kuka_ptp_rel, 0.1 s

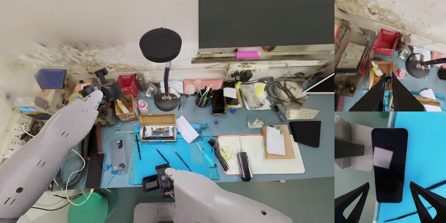R joints -36 -30 90 83 6 -38 41, 376 -19 34, -4 15 -99, 98 21 -1, 89. L joints 34 24 -40 -67 79 32 -39, 769 188 235, 61 -3 -80, 20 -96 19, 13. Torso joints -72. Base. Head 0 63. Camera 415 -54 774, 41 1 -91, -2 -100 -3

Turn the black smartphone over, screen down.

R: PTP_REL {A1 0.19, A2 0.10, A3 0.05, A4 -0.45, A5 0.00, A6 0.26, A7 -0.15}
R: GRIP(89.7)
L: PTP_REL {A1 0.00, A2 -0.54, A3 -0.86, A4 2.19, A5 -0.82, A6 -1.11, A7 1.69}
L: GRIP(0.0)
